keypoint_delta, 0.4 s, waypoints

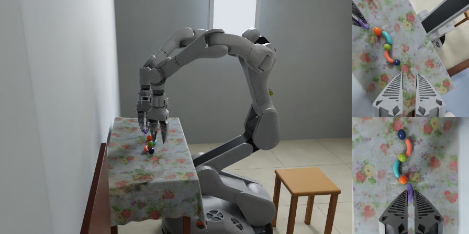R -180 761 1873, -4 100 -8, -100 -4 -9, 19. L -84 706 1603, 0 100 0, 91 0 -41, 46. Camera 811, 0 34 94, 100 0 0

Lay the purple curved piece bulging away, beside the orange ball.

R500502500493500499506500500 L501501500504499497496499501
